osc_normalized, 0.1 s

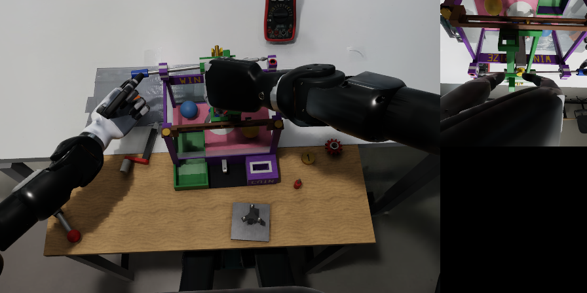R 534 -16 247, 59 3 -81, -7 100 -1, 24, tips -6 88 168, -6 137 177, -16 97 119, -34 98 119, -51 98 109. L 609 152 194, 53 -73 43, 70 8 -71, 15, tips -14 99 168, -14 141 176, 1 103 122, 22 107 121, 38 110 118. Camera 149 -7 872, 40 1 -92, -3 -100 -3

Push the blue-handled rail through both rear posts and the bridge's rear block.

[0.000, 0.000, 0.000, 0.000, 0.000, 0.000, 0.37, 0.000, 0.000, 0.000, 0.000, 0.000, 0.000, 0.000, 0.000, 0.000, 0.000, 0.000, 0.000, 0.000, 0.000, 0.000, 0.008, 0.017, -0.004, 0.004, 0.005, 0.017, 1.00, 0.000, 0.000, 0.000, 0.000, 0.000, 0.000, 0.000, 0.000, 0.000, 0.000, 0.000, 0.000, 0.000, 0.000, 0.000]
